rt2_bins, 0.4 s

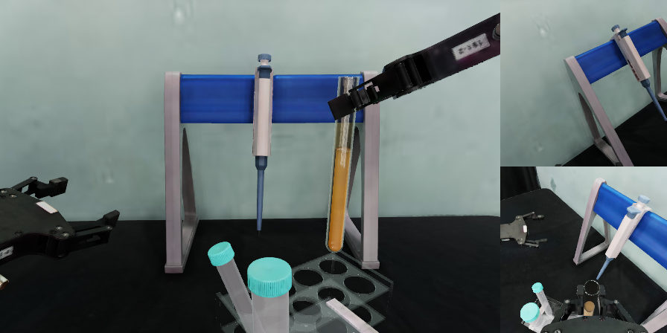R 576 -47 246, 49 74 -46, 84 -55 1, 18. L 596 232 133, 95 -31 -7, -31 -87 -38, 69. Camera 275 39 275, 96 2 -29, 2 -100 0

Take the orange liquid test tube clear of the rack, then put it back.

0 131 132 100 120 134 128 255 128 128 128 128 128 128 0
